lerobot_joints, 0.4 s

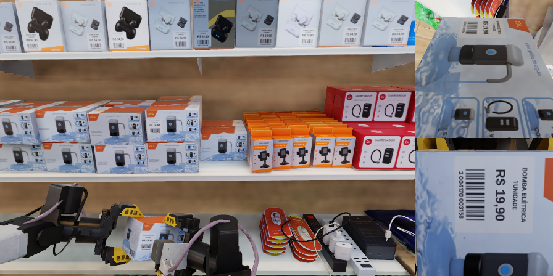R joints 12 40 24 8 -46 -71, 227 -59 164, 52 85 -8, 39 -16 91, 93. L joints -18 61 47 -13 51 -89, 248 14 175, 29 -91 -28, 41 -14 90, 80. Camera -321 -173 577, 96 1 -26, 1 -100 0
{"right_j1.pos": 11.7, "right_j2.pos": 39.7, "right_j3.pos": 24.4, "right_j4.pos": 8.5, "right_j5.pos": -46.3, "right_j6.pos": -70.6, "right_grip.pos": 99, "left_j1.pos": -18.2, "left_j2.pos": 60.9, "left_j3.pos": 46.9, "left_j4.pos": -12.5, "left_j5.pos": 51.4, "left_j6.pos": -89.2, "left_grip.pos": 85}

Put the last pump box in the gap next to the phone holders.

{"right_j1.pos": 11.7, "right_j2.pos": 39.6, "right_j3.pos": 24.9, "right_j4.pos": 8.4, "right_j5.pos": -46.3, "right_j6.pos": -70.6, "right_grip.pos": 100, "left_j1.pos": -18.2, "left_j2.pos": 60.9, "left_j3.pos": 46.9, "left_j4.pos": -12.5, "left_j5.pos": 51.4, "left_j6.pos": -89.2, "left_grip.pos": 43}
